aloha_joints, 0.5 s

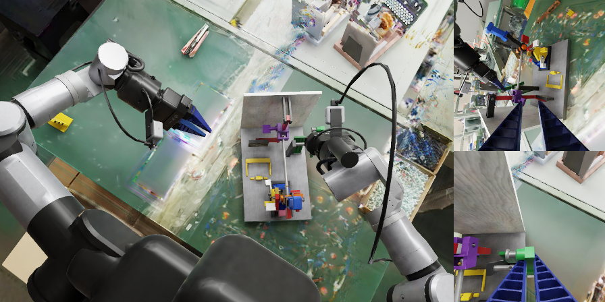R joints -72 -41 63 -87 -53 53 -57, 537 -22 176, 53 36 -76, 56 -83 0, 12. L joints -28 85 -38 -86 154 67 -100, 346 234 254, 5 -88 -47, -44 41 -80, 25. Camera 118 25 1130, 24 15 -96, 53 -85 0
[-0.486, 1.489, -0.660, -1.509, 2.691, 1.176, -1.742, 0.24, -1.250, -0.722, 1.095, -1.523, -0.928, 0.930, -0.992, 0.11]

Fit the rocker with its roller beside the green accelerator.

[-0.486, 1.490, -0.660, -1.509, 2.691, 1.176, -1.743, 0.25, -1.248, -0.706, 1.103, -1.545, -0.895, 0.947, -0.956, 0.00]
